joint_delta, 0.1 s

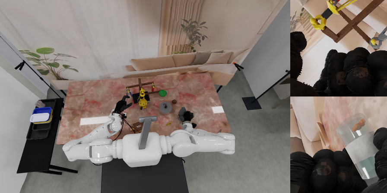R joints -112 -10 51 -114 -102 46 34, 334 -457 113, 30 -51 -80, -95 -11 -29, 45, tips 1 -113 204, 4 -173 200, 8 -122 130, 21 -120 123, 32 -118 111. L joints 73 -32 -31 -122 -6 10 46, 428 73 307, 34 -94 5, 94 34 0, 48, tips -18 113 192, -15 175 195, -1 122 125, 9 123 120, 18 125 101. Camera -197 -17 1426, 50 -3 -86, -9 -100 -2

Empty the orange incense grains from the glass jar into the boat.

R515444484512365466588485t499500500i500500500m500500500 L500500500500500500500502t501500500i500499500
